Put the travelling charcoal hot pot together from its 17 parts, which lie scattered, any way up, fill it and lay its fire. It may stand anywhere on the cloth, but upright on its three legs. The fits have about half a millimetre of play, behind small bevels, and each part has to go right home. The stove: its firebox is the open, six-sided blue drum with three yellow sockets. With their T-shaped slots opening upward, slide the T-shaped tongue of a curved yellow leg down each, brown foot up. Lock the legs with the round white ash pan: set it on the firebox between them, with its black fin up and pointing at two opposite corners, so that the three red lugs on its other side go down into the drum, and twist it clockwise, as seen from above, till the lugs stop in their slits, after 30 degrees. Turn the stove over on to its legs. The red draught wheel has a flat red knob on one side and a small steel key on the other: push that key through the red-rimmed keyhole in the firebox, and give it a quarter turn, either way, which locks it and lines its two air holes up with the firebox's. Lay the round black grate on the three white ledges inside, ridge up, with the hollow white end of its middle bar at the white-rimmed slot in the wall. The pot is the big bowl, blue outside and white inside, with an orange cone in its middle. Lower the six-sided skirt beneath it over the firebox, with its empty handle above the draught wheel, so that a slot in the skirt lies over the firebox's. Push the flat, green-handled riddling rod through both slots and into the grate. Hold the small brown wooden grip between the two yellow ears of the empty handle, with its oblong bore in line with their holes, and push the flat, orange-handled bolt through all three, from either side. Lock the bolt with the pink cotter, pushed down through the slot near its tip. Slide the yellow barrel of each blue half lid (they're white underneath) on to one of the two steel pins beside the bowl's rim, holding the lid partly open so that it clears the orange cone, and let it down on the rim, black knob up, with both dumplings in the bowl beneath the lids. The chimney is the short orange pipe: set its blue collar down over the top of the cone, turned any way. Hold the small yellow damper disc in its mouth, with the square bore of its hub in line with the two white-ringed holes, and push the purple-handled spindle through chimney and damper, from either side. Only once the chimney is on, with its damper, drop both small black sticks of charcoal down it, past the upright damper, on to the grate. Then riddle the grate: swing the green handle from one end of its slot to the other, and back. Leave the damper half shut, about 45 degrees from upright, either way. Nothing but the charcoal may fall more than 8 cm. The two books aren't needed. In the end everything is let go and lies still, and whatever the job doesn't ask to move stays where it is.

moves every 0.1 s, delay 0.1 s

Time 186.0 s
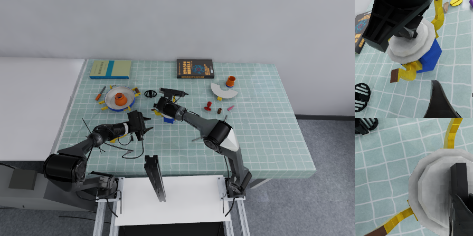C559 R492706390509587548598500482010 L469704366570552549524547415037

R509483521510483497491 L499498504500498500540
R511481523512481496491 L498495509501496500540
R511480522513480495491 L493489521502490498540
R509479520513479494491 L488483533503484497527
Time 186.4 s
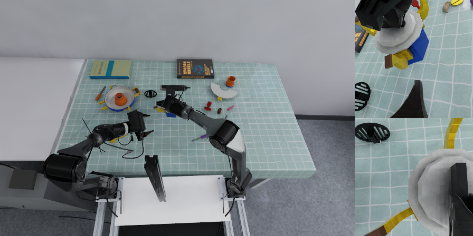C559 R495701396501582557600499500010 L468704367569552550526547416077

R508479518513480494491 L484478539504480495514
R507480515513480494491 L481477541503479495500
R504485511510485496491 L485482531502484496500
R504484510510485496491 L484483530501483495500
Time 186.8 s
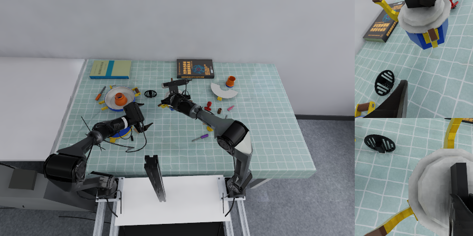C559 R498695401493574566598491520010 L463698378560547565544549424098

R505483510511484495491 L481483532500481494500
R503486508509488496491 L485487525500485496500
R503484507511487496491 L483487525499484495500
R504482506512484495491 L481487527498482494500
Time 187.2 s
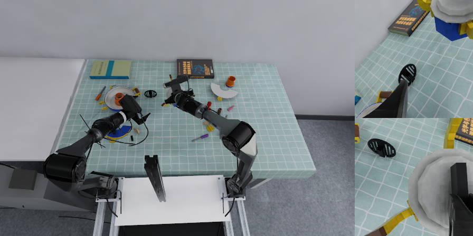C559 R500691403488569571593483533010 L458692387550543575559547434098

R505480505514481493491 L477485529498479492500
R505477505515481492491 L475486529497478490500
R504477503516481492491 L475488525495479490500
R503478501516481493491 L476490523494479490500
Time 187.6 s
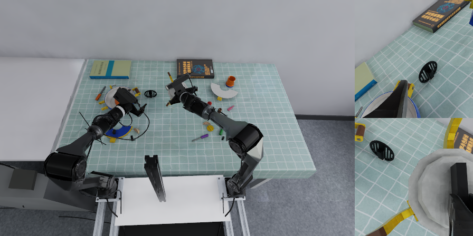C559 R503686404480561576584470546010 L451687395536540584576540449098

R502478499516481493491 L477492519493480489500
R502479497516481492491 L479495516492480488500
R502479495517481492491 L482497513491482487500
R501479493517482492491 L484498511490482486500
